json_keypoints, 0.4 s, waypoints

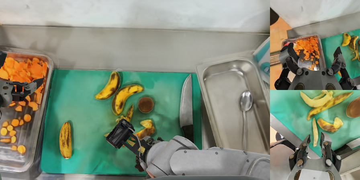R 274 18 31, 18 25 -95, 79 -61 -1, 35. L 452 344 158, 77 -22 -61, -27 -96 1, 121. Camera 188 40 966, 27 1 -96, 3 -100 0
{"right": {"points": [252.4, -11.9, 145.3, 252.5, 34.4, 31.3, 295.9, 1.2, 30.9]}, "left": {"points": [360.4, 370.1, 230.8, 433.5, 276.2, 158.8, 470.9, 411.8, 157.4]}}

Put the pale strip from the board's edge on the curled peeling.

{"right": {"points": [253.4, -13.2, 139.9, 267.6, 22.1, 25.7, 283.5, 9.9, 25.7]}, "left": {"points": [360.3, 370.4, 230.8, 433.4, 276.6, 158.7, 470.9, 412.1, 157.5]}}
